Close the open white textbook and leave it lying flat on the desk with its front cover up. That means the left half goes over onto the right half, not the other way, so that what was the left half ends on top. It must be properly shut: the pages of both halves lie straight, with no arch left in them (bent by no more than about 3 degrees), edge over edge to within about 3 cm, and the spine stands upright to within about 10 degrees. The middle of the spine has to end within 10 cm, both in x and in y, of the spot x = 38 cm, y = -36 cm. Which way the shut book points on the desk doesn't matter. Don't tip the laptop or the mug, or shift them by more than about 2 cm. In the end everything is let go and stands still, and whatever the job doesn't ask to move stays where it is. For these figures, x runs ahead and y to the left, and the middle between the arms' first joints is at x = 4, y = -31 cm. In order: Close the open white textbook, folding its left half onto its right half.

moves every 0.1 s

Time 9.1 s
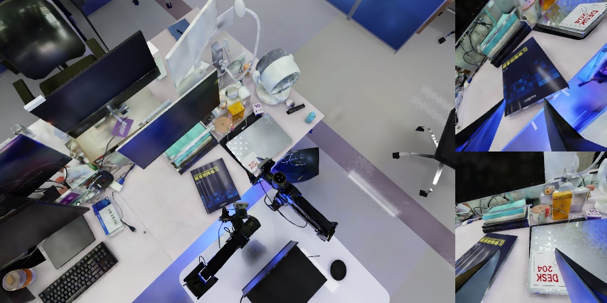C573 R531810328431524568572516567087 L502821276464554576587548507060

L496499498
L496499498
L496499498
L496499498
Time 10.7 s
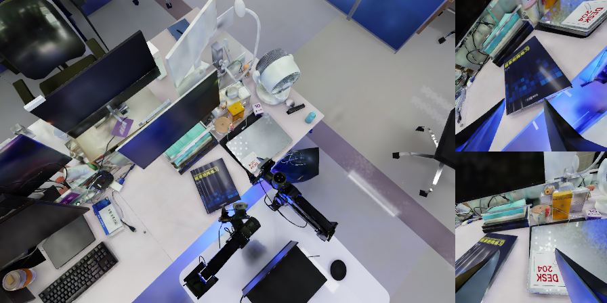C573 R531810328431524568572516567087 L501821275462553576586549509060

hold
hold
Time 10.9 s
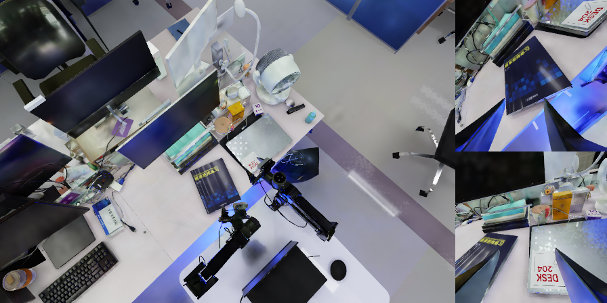C573 R531810328431524568572516567087 L501821275462553576586549509060

hold
hold
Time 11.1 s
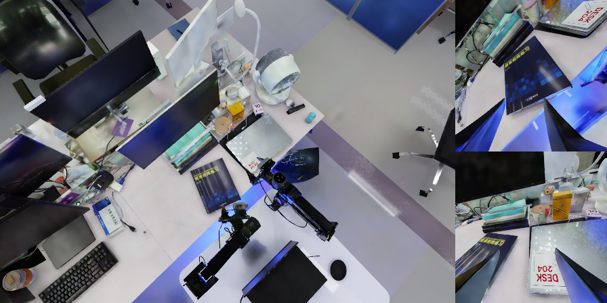C573 R531810328431524568572516567087 L501821275462553576586549509060

done
